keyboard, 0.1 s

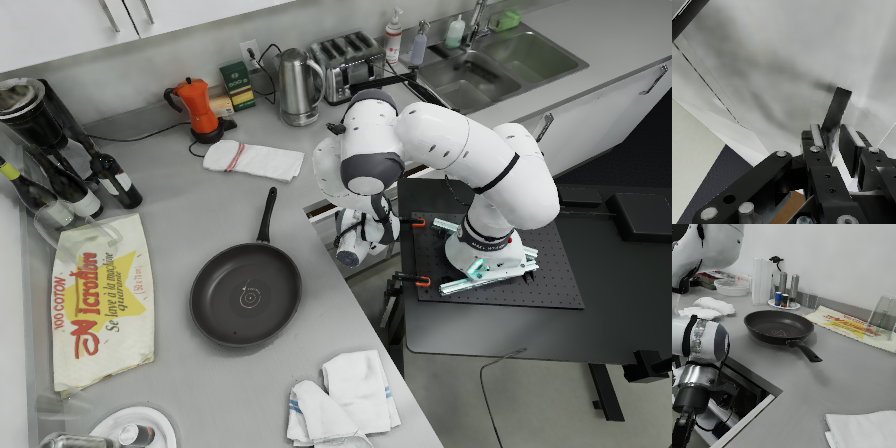R 149 1066 787, 33 40 85, -8 -89 45, 15. Camera 1218, 0 83 56, 100 0 0

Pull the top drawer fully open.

> x15
